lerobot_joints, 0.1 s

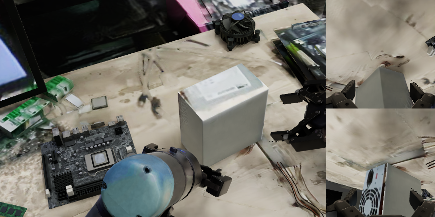R joints 50 -71 138 -152 -31 -104, 519 -270 75, 50 69 -52, -84 53 -12, 88. L joints 26 -66 133 -195 -69 -16, 449 -88 75, 58 -34 -74, 61 78 12, 88. Camera -4 5 719, 68 -7 -73, -18 -98 -7
{"right_j1.pos": 50.3, "right_j2.pos": -71.1, "right_j3.pos": 138.2, "right_j4.pos": -152.0, "right_j5.pos": -31.2, "right_j6.pos": -103.8, "right_grip.pos": 100, "left_j1.pos": 25.7, "left_j2.pos": -66.2, "left_j3.pos": 133.2, "left_j4.pos": -195.0, "left_j5.pos": -68.6, "left_j6.pos": -15.7, "left_grip.pos": 100}

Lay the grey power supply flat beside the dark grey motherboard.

{"right_j1.pos": 52.2, "right_j2.pos": -69.1, "right_j3.pos": 138.1, "right_j4.pos": -156.7, "right_j5.pos": -31.1, "right_j6.pos": -100.3, "right_grip.pos": 100, "left_j1.pos": 26.1, "left_j2.pos": -63.2, "left_j3.pos": 132.1, "left_j4.pos": -199.5, "left_j5.pos": -67.8, "left_j6.pos": -14.3, "left_grip.pos": 100}
